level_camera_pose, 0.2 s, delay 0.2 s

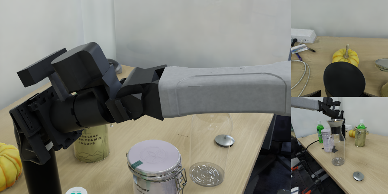R -192 384 525, -81 43 39, 42 -1 91, 74. Camera 555, 0 48 88, 100 0 0
R452596381419543539542499591074

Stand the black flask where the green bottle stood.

R449597385418542538542499591074
